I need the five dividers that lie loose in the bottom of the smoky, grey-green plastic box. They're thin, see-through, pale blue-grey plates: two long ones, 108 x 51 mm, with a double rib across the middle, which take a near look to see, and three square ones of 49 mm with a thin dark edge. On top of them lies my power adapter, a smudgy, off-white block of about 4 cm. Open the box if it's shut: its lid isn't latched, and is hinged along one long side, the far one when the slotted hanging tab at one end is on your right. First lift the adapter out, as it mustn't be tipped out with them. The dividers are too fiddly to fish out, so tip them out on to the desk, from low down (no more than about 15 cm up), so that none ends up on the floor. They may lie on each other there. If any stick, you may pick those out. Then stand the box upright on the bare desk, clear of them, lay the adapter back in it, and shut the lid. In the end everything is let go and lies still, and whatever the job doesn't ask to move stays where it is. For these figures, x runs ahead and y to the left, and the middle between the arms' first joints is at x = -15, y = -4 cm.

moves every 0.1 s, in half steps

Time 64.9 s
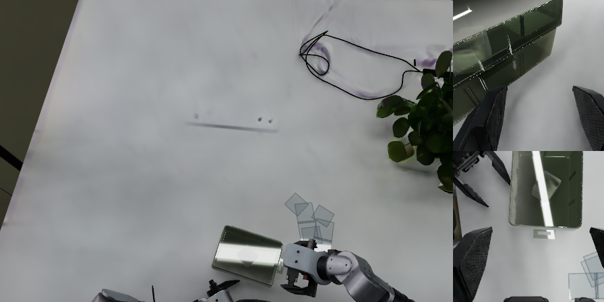C565 R536727282445582515527501596082e591689246 L515759271582538544547500412061e441714259

L487444465500500500526
L488418457500502500515
L495404458
L500432474
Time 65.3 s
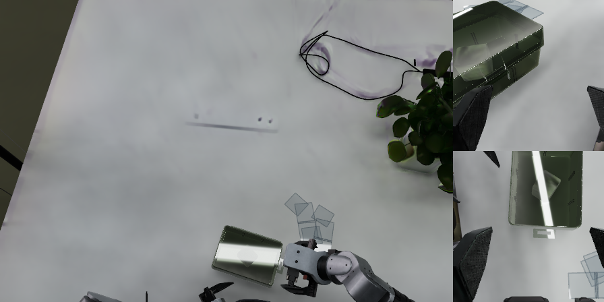C565 R536727282445582515527501596082e591689246 L513747265581539544548500412081e437707257

L503464486
L505490494
L502494498
L502496498
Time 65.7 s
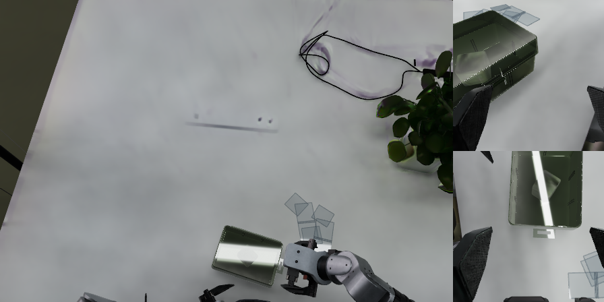C565 R536727282445582515527501596082e591689246 L513745264581539543547500412081e436705257

L502496498
hold
hold
hold
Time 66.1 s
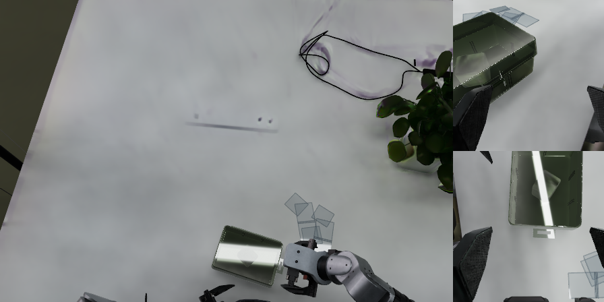C565 R536727282445582515527501596082e591689246 L513744264582538543547500412081e436705257

hold
hold
hold
hold
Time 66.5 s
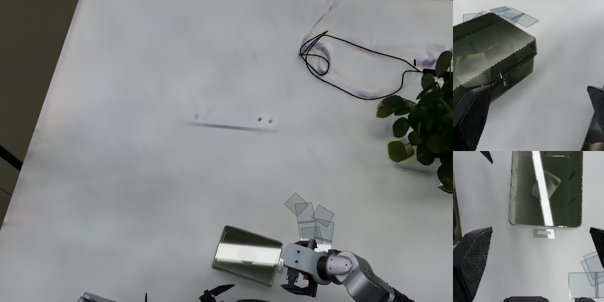C565 R536727282445582515527501596082e591689246 L513744264582538543547500412081e436705257

hold
hold
hold
hold
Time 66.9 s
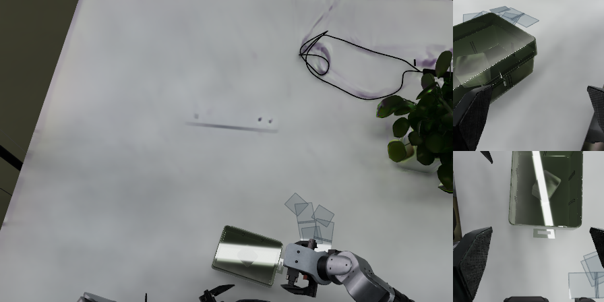C565 R536727282445582515527501596082e591689246 L513744264582538543547500412081e436705257

hold
hold
hold
hold
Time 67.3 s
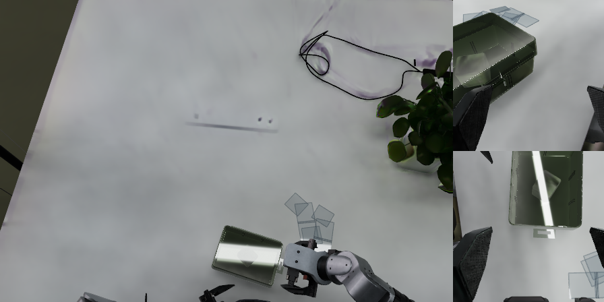C565 R536727282445582515527501596082e591689246 L513744264582538543547500412081e436705257

done
